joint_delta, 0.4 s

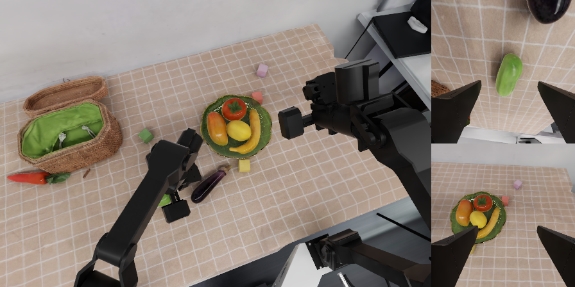R joints 0 77 80 -54 0 -1, 354 -299 255, 65 0 -76, 2 -100 1, 86. L joints -40 122 106 -85 -17 44, 312 102 87, 4 34 -94, -100 -5 -6, 80. Camera 146 2 756, 36 -13 -93, -33 -94 0

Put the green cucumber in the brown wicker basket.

R500500500500500500501 L516551442559502507498
